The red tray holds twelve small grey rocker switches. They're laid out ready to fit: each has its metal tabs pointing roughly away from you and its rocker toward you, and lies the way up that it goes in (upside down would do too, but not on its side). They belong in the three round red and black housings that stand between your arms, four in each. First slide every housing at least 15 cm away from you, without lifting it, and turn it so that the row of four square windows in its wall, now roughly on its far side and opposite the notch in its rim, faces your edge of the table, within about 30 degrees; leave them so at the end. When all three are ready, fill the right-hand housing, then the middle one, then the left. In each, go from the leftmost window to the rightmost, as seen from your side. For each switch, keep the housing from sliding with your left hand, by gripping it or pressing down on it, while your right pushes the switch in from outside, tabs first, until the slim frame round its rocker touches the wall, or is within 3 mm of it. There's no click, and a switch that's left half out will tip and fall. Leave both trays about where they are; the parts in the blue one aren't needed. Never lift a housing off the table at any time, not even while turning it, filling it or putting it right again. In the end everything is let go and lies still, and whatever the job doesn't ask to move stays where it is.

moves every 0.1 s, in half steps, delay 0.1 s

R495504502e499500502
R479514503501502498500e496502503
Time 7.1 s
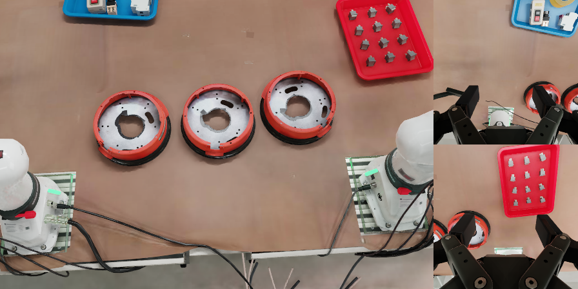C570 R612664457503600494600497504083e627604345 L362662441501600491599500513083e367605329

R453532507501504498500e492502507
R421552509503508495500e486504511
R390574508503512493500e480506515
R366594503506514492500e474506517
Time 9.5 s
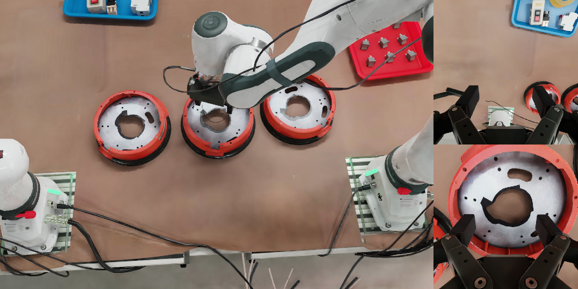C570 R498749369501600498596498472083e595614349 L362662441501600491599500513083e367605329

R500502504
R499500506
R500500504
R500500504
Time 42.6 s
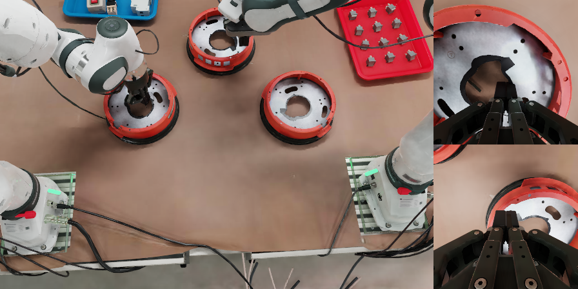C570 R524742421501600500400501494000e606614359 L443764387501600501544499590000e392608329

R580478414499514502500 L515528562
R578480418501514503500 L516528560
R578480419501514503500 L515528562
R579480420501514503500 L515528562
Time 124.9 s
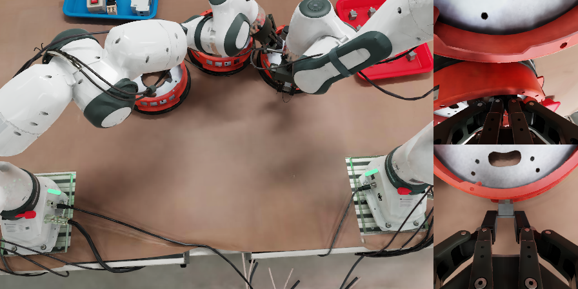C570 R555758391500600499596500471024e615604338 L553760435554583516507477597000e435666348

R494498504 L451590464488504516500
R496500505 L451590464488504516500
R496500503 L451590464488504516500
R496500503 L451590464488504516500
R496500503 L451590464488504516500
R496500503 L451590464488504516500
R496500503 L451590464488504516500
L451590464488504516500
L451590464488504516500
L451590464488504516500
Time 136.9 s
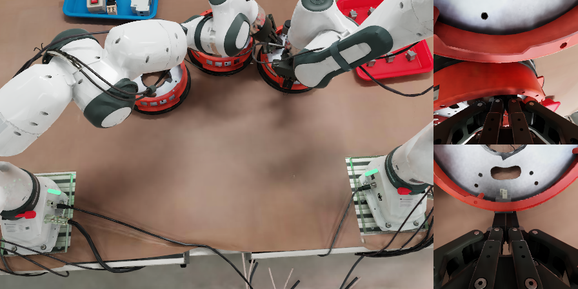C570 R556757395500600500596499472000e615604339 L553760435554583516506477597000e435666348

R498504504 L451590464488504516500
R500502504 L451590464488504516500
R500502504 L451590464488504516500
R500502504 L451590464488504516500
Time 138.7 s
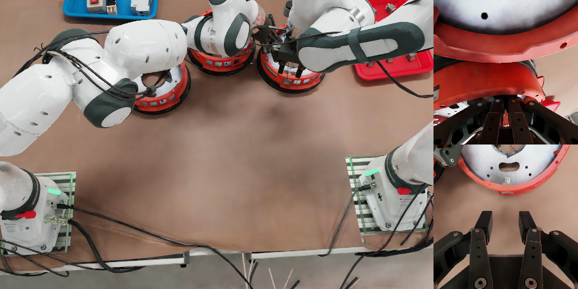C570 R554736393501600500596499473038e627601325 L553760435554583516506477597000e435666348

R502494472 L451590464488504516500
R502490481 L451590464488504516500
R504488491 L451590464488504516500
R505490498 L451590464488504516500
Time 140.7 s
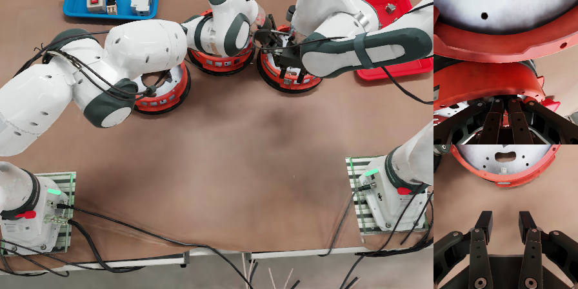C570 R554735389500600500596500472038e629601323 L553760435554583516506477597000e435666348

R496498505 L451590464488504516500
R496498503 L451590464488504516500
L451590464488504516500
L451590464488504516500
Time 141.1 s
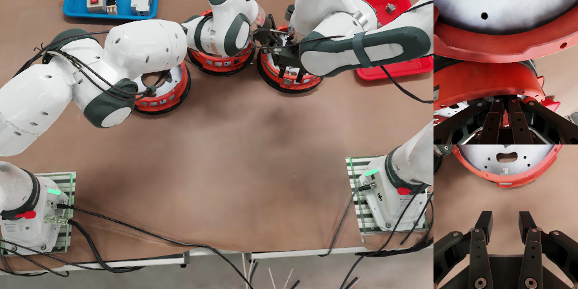C570 R554735390500600500596500472038e629601323 L553760435554583516506477597000e435666348

L451590464488504516500
L451590464488504516500
R505502504e500500500 L451590464488504516500
R517506517500498500500e500500504 L451590464488504516500
R535510534498494499500e499500513 L451590464488504516500
R559518554496488500500e497500521 L451590464488504516500
R582526574496484500500e495500529 L451590464488504516500
R605532587496480500500e495502535 L451590464488504516500
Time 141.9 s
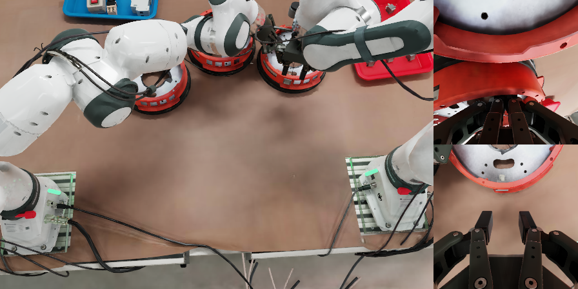C570 R560737395500600497597500475038e629601325 L553760435554583516506477597000e435666348

R624538594496478500500e494502541 L451590464488504516500
R638542596496474498500e496504547 L451590464488504516500
R653546592496472498500e498504547 L451590464488504516500
R668546585496472498500e499506548 L451590464488504516500
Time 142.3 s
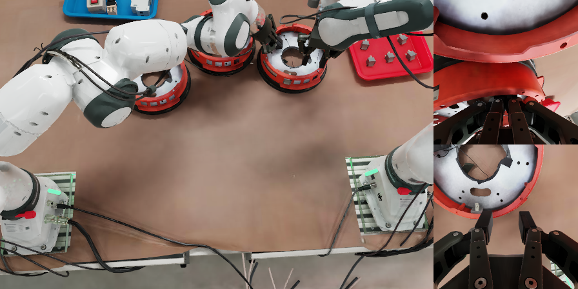C570 R582743409498600492599501487038e629602332 L553760435554583516506477597000e435666348

R676546576497470496500e502506547 L451590464488504516500
R680544563497470496500e504506544 L451590464488504516500
R677542548497472496500e505508540 L451590464488504516500
R667538534498474495500e507506537 L451590464488504516500
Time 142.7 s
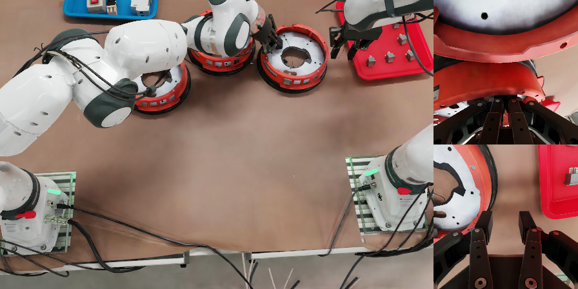C570 R605749417498599489600502497038e630602337 L553760435554583516506477597000e435666348

R653534523498476495500e508506530 L451590464488504516500
R633528514498478495500e508506526 L451590464488504516500
R605520507500480496500e507504519 L451590464488504516500
R575514504500484496500e504502511 L451590464488504516500
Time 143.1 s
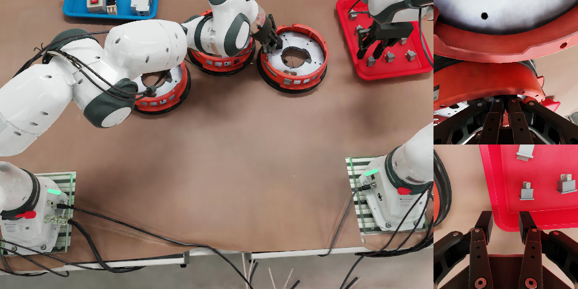C570 R625753419499599486600502506038e631603341 L553760435554583516506477597000e435666348

R545508503502488496500e502502505 L451590464488504516500
R525504503503490495500 L451590464488504516500
R516502503503492495500 L451590464488504516500
R514502504503492495500 L451590464488504516500
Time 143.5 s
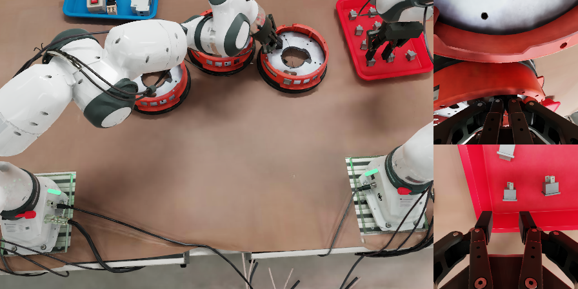C570 R629754419499599486600502508038e632604343 L553760435554583516506477597000e435666348

R514502504503494495500 L451590464488504516500
R514502504503494495500 L451590464488504516500
R513502501502496496500 L451590464488504516500
R509502500 L451590464488504516500
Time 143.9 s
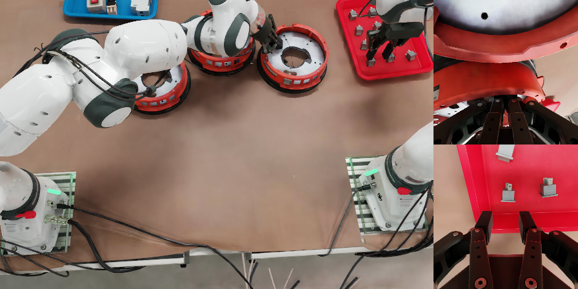C570 R630754419501599487599500511038e631604343 L553760435554583516506477597000e435666348

R505502498 L451590464488504516500
L451590464488504516500
L451590464488504516500
L451590464488504516500
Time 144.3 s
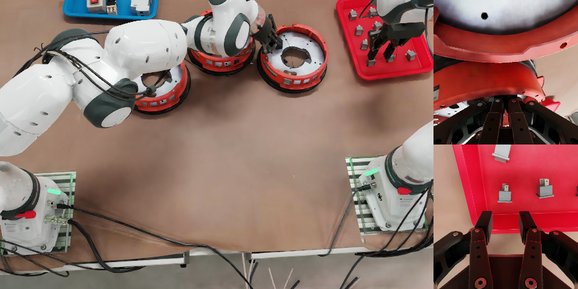C570 R631754419502599487599500511038e631604343 L553760435554583516506477597000e435666348

L451590464488504516500
L451590464488504516500
L451590464488504516500
R499514497 L451590464488504516500
R499528497 L451590464488504516500
R499540497 L451590464488504516500
R496544498 L451590464488504516500
R494538499 L451590464488504516500
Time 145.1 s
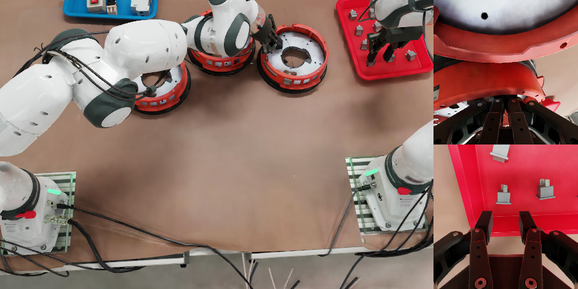C570 R632758419503599487599498511038e630604345 L553760435554583516506477597000e435666348

R491532500 L451590464488504516500
R490526502 L451590464488504516500
R489522504 L451590464488504516500
R489518504499502506500 L451590464488504516500
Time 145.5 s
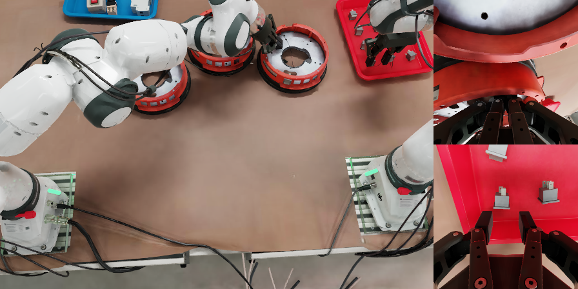C570 R632763418504599487599497512038e627606350 L553760435554583516506477597000e435666348

R489516504 L451590464488504516500
R489516504 L451590464488504516500
R489516506 L451590464488504516500
R490512507 L451590464488504516500
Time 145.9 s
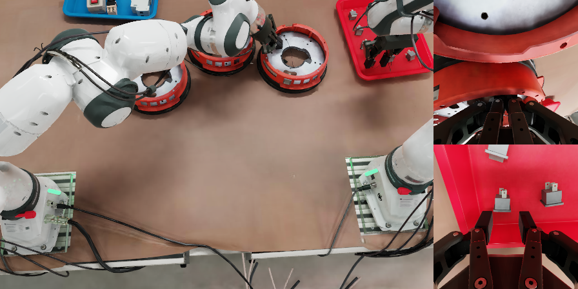C570 R632765418504599487599498512038e626606352 L553760435554583516506477597000e435666348

R490508507 L451590464488504516500
R492504507 L451590464488504516500
R492500507 L451590464488504516500
R492498507 L451590464488504516500
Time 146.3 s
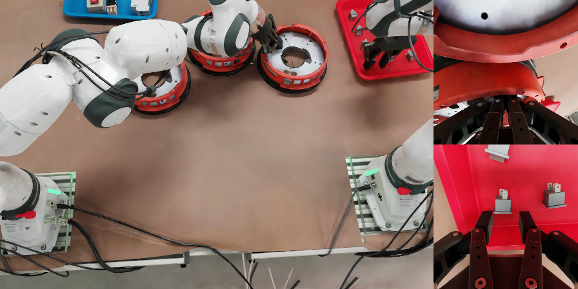C570 R631766418503599487599499512038e626607353 L553760435554583516506477597000e435666348

R494498508 L451590464488504516500
R495500506 L451590464488504516500
R498500504 L451590464488504516500
L451590464488504516500
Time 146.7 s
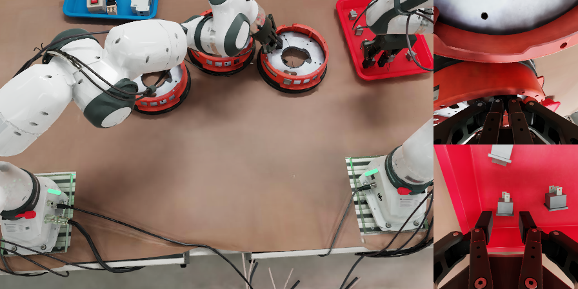C570 R631766419501599487599500511038e625607353 L553760435554583516506477597000e435666348

L451590464488504516500
R501500498500500500462 L451590464488504516500
R500500500500500500462 L451590464488504516500
R500498500500500500463 L451590464488504516500
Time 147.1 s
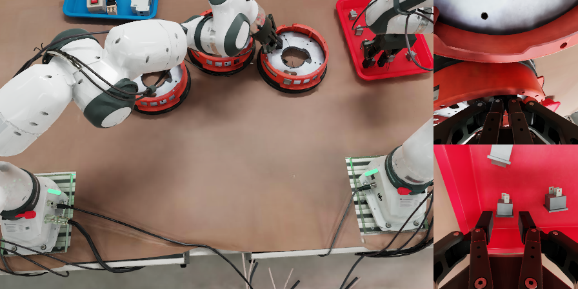C570 R631766419501599487599500511024e625607353 L553760435554583516506477597000e435666348

R500498500500500500476 L451590464488504516500
R500498500500500500476 L451590464488504516500
R500498500500500500476 L451590464488504516500
L451590464488504516500
L451590464488504516500
L451590464488504516500
L451590464488504516500
L451590464488504516500
L451590464488504516500
R499500497500500500514 L451590464488504516500
R499500497500500500509 L451590464488504516500
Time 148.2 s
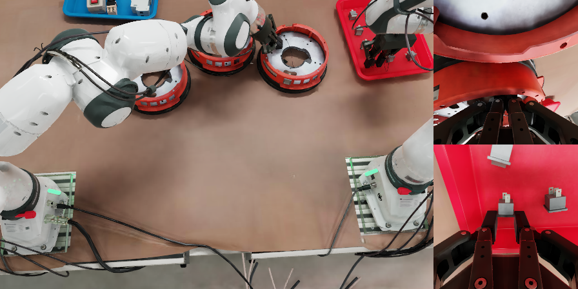C570 R631766420501599487599500511024e625607353 L553760435554583516506477597000e435666348

R499500497500500500509 L451590464488504516500
R499500497 L451590464488504516500
R499500497 L451590464488504516500
R499500497 L451590464488504516500
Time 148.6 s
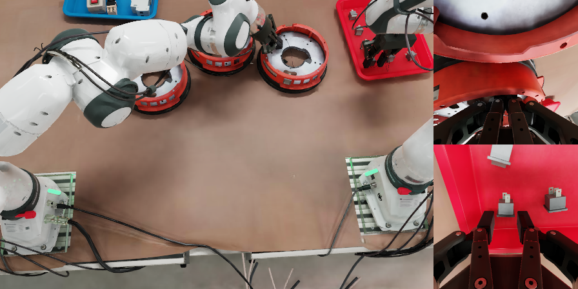C570 R631766420501599487599500511033e625607353 L553760435554583516506477597000e435666348

R499500497 L451590464488504516500
R499500497 L451590464488504516500
R499500497 L451590464488504516500
R499500497 L451590464488504516500
R499500497 L451590464488504516500
R499500497 L451590464488504516500
L451590464488504516500
R500500496 L451590464488504516500
R500500496 L451590464488504516500
L451590464488504516500
L451590464488504516500
L451590464488504516500
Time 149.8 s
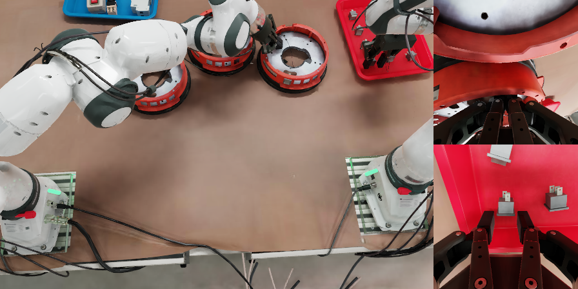C570 R631766419501599487599500511033e625607353 L553760435554583516506477597000e435666348

L451590464488504516500
L451590464488504516500
L451590464488504516500
L451590464488504516500
L451590464488504516500
L451590464488504516500
L451590464488504516500
L451590464488504516500
L451590464488504516500
L451590464488504516500
R500498500500500500467 L451590464488504516500
R500500500500500500467 L451590464488504516500
R500502500500500500468 L451590464488504516500
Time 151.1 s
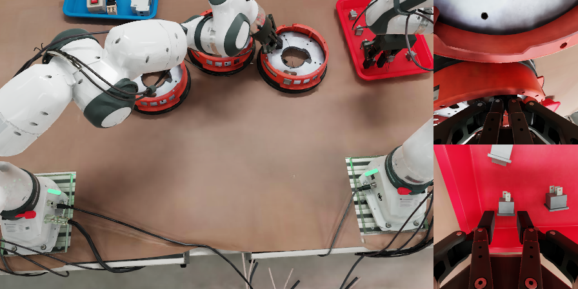C570 R631766419501599487599500511024e625607353 L553760435554583516506477597000e435666348

R501502498500500500476 L451590464488504516500
R501502498500500500476 L451590464488504516500
R502502501500500500476 L451590464488504516500
L451590464488504516500
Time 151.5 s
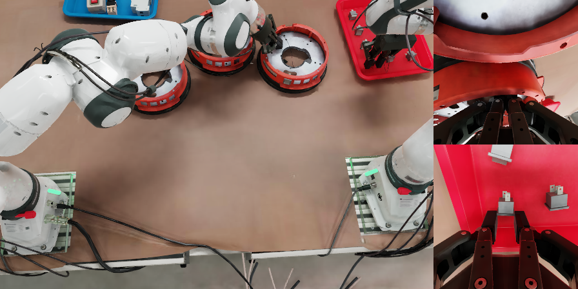C570 R631766419501599487599500511024e626607352 L553760435554583516506477597000e435666348

L451590464488504516500
L451590464488504516500
L451590464488504516500
L451590464488504516500
L451590464488504516500
R502486501 L451590464488504516500
R502470501 L451590464488504516500
R502448501 L451590464488504516500
R501430498 L451590464488504516500
R496408494 L451590464488504516500
R493396492 L451590464488504516500
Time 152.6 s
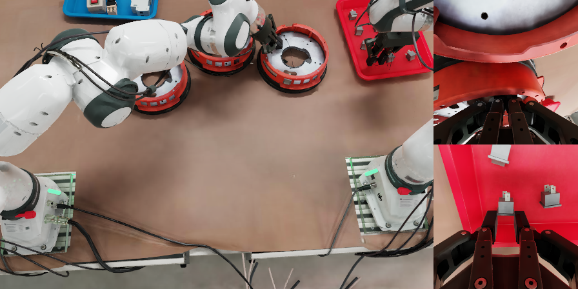C570 R631760420502599488599500512024e629605347 L553760435554583516506477597000e435666348

R477398483 L451590464488504516500
R463404476 L451590464488504516500
R443432462503502499490 L451590464488504516500
R426458450 L451590464488504516500
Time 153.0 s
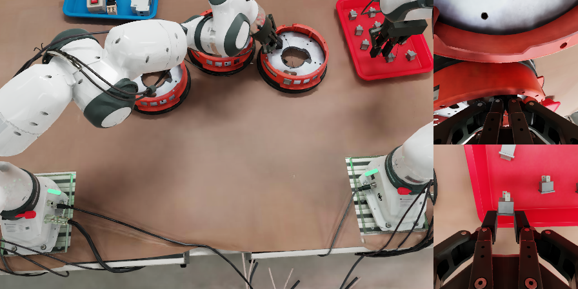C570 R627747418500599488599501511024e635602335 L553760435554583516506477597000e435666348

R419478442504502497490 L451590464488504516500
R417486437 L451590464488504516500
R419488442504502497490 L451590464488504516500
R423488448 L451590464488504516500
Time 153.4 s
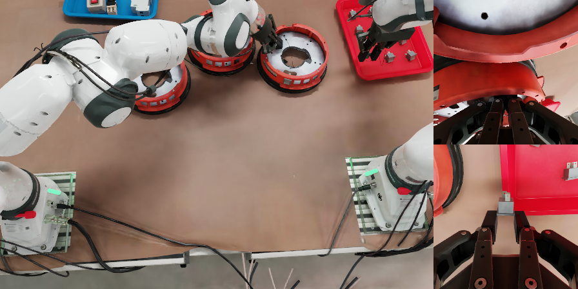C570 R614745410500599490599501511024e638602328 L553760435554583516506477597000e435666348

R422486450505504498490 L451590464488504516500
R421486452507504499490 L451590464488504516500
R420488454506504501490 L451590464488504516500
R417488452508504502490 L451590464488504516500
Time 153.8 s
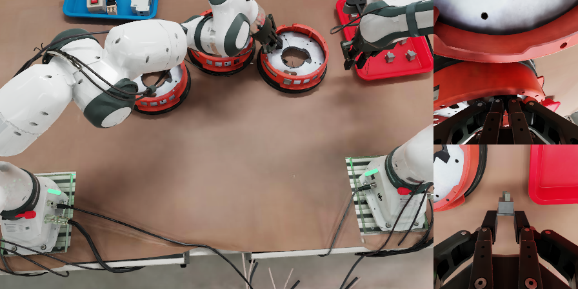C570 R602744403501600492599499510024e639602323 L553760435554583516506477597000e435666348

R415488451506504501490 L451590464488504516500
R413488450505504503490 L451590464488504516500
R412488448505504504490 L451590464488504516500
R408488446505506504490 L451590464488504516500
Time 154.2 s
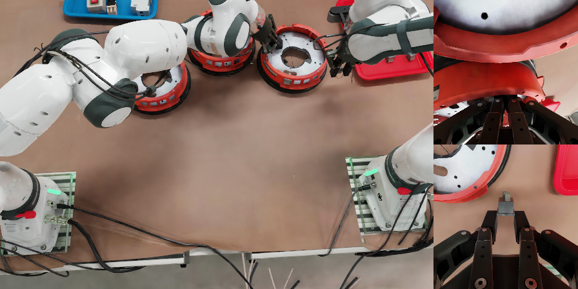C570 R590744396502600495599498511024e639602320 L553760435554583516506477597000e435666348

R410488447505506504490 L451590464488504516500
R408490446505506504490 L451590464488504516500
R408490446503506504490 L451590464488504516500
R410490447503506504490 L451590464488504516500
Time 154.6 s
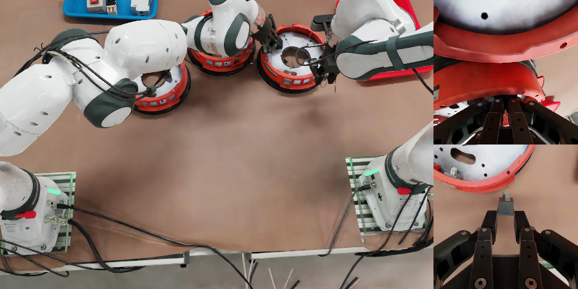C570 R578743389502600499600498510024e638602319 L553760435554583516506477597000e435666348

R417508452503506504490 L451590464488504516500
R421526456503506504490 L451590464488504516500
R444552469498506504490 L451590464488504516500
R463574480496506500490 L451590464488504516500
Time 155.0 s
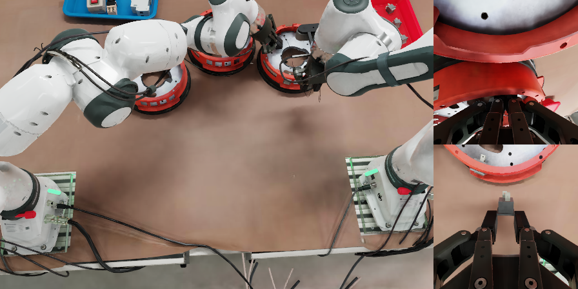C570 R567745383500600503600500509024e634601321 L553760435554583516506477597000e435666348

R479584492494504499490 L451590464488504516500
R485584499494504499490 L451590464488504516500
R486566502494504499490 L451590464488504516500
R489546510495504497490 L451590464488504516500
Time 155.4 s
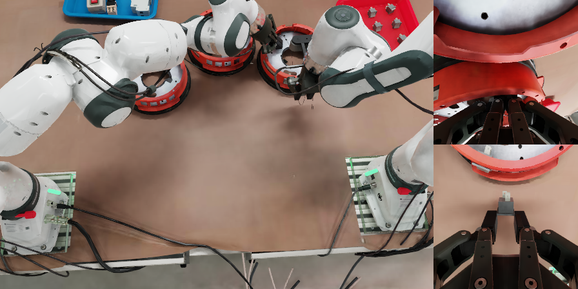C570 R566754382499600502600500509024e629601326 L553760435554583516506477597000e435666348

R488530521495506497490 L451590464488504516500
R487514532496506498490 L451590464488504516500
R487508536 L451590464488504516500
R488508530 L451590464488504516500
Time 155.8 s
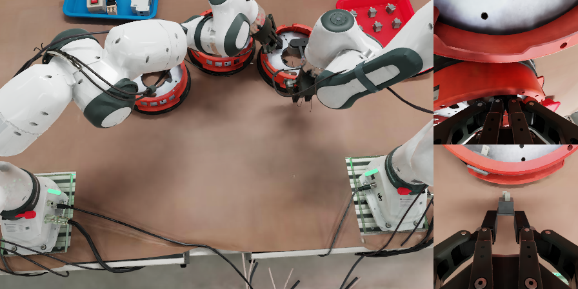C570 R566756384500600502600500508024e625602330 L553760435554583516506477597000e435666348

R491510524 L451590464488504516500
R492512521 L451590464488504516500
R495512520 L451590464488504516500
R494512522 L451590464488504516500
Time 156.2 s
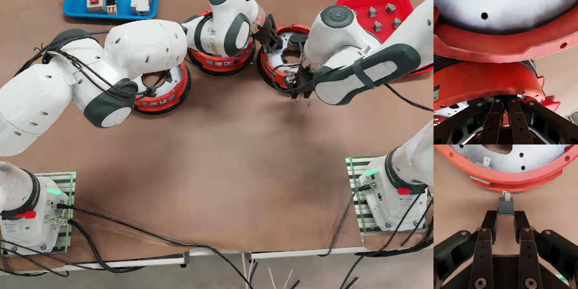C570 R565756386499600502600501506024e624602331 L553760435554583516506477597000e435666348

R494512522 L451590464488504516500
R494512522 L451590464488504516500
R494512522 L451590464488504516500
R496510522 L451590464488504516500
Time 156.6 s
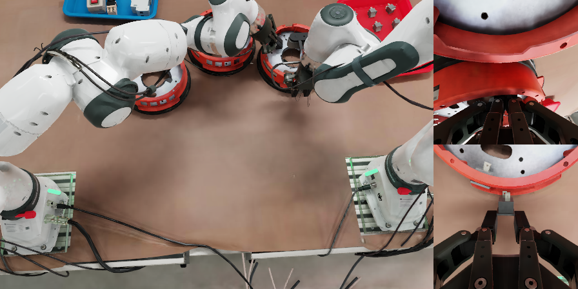C570 R565756387499600502600501506024e624602331 L553760435554583516506477597000e435666348

R496510518 L451590464488504516500
R497512516 L451590464488504516500
R497512512 L451590464488504516500
R497512512 L451590464488504516500
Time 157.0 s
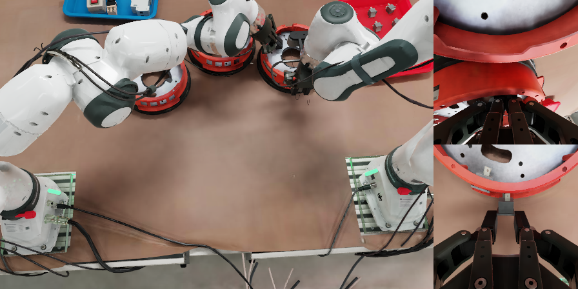C570 R565756388499600502600501506024e623602332 L553760435554583516506477597000e435666348

R495512511 L451590464488504516500
R495510511 L451590464488504516500
R495510511 L451590464488504516500
R496508509 L451590464488504516500
R499506502 L451590464488504516500
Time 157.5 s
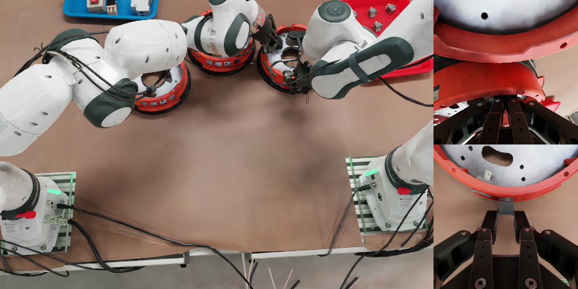C570 R565757390500600501600500507024e621602334 L553760435554583516506477597000e435666348

L451590464488504516500
R501498494 L451590464488504516500
R502496492 L451590464488504516500
R502496492 L451590464488504516500
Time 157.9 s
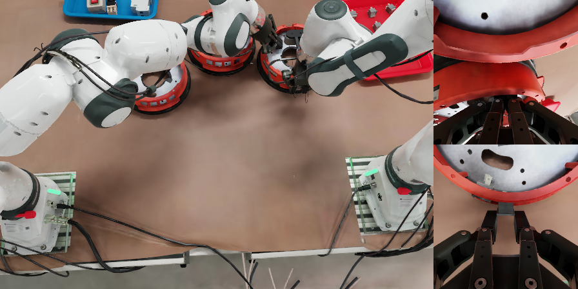C570 R564758391501600500600499507024e620603335 L553760435554583516506477597000e435666348

R501496494 L451590464488504516500
R501496494 L451590464488504516500
R501496494 L451590464488504516500
R501496494 L451590464488504516500
R501496494 L451590464488504516500
R501496494 L451590464488504516500
R503496495 L451590464488504516500
R503496495 L451590464488504516500
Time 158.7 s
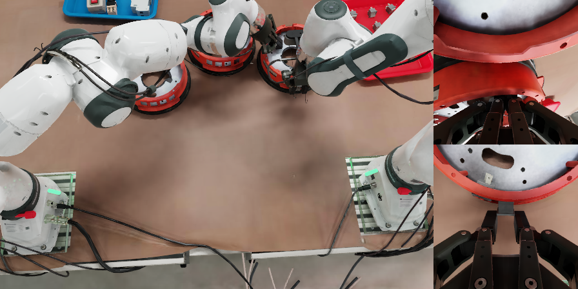C570 R564758390501600500600499507024e620603335 L553760435554583516506477597000e435666348

R502496496 L451590464488504516500
R501496498 L451590464488504516500
R500496500 L451590464488504516500
R499496502 L451590464488504516500
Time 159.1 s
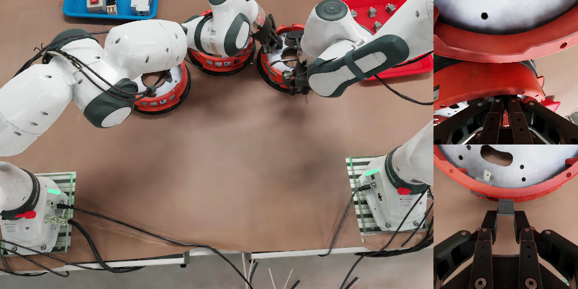C570 R565758389501600500600499507024e621602334 L553760435554583516506477597000e435666348

R498498504 L451590464488504516500
R499498502 L451590464488504516500
L451590464488504516500
L451590464488504516500
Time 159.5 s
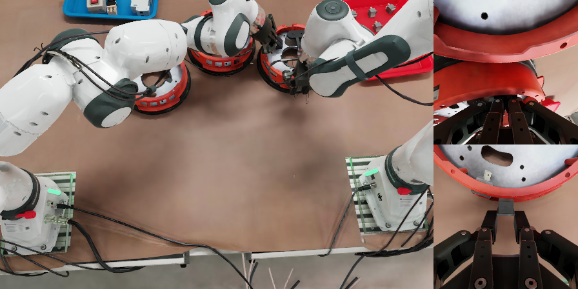C570 R565757390500600500600500506024e621602334 L553760435554583516506477597000e435666348

L451590464488504516500
L451590464488504516500
L451590464488504516500
L451590464488504516500
L451590464488504516500
R499500502 L451590464488504516500
R498500504 L451590464488504516500
R500500504 L451590464488504516500
R499500506 L451590464488504516500
R499500506 L451590464488504516500
R498500508 L451590464488504516500
R498500508 L451590464488504516500
R498500510 L451590464488504516500
R498500510 L451590464488504516500
R498500510 L451590464488504516500
R497500512 L451590464488504516500
R497500512 L451590464488504516500
R497500512 L451590464488504516500
R497502512 L451590464488504516500
R498504508 L451590464488504516500
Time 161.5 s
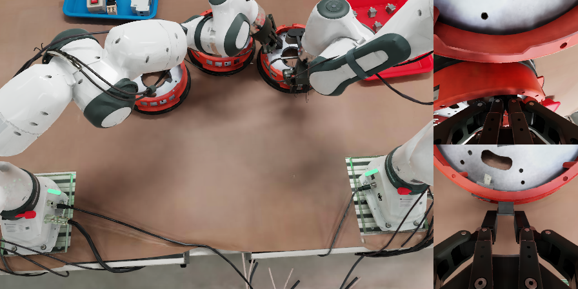C570 R565757391500600500600500506024e621602334 L553760435554583516506477597000e435666348

R500504509 L451590464488504516500
R498504508 L451590464488504516500
R498504508 L451590464488504516500
R498504508 L451590464488504516500
R498504508 L451590464488504516500
R498504508 L451590464488504516500
R498504508 L451590464488504516500
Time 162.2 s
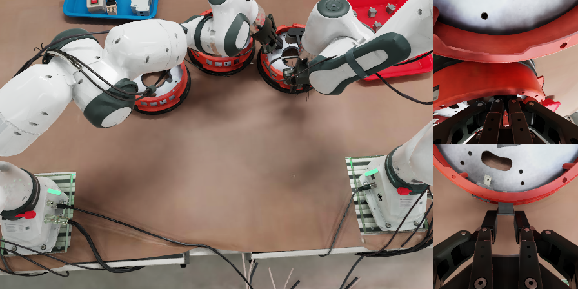C570 R565757391500600500600500507024e621602334 L553760435554583516506477597000e435666348

R497504505 L451590464488504516500
R498504504 L451590464488504516500
R500504500 L451590464488504516500
R501504498 L451590464488504516500
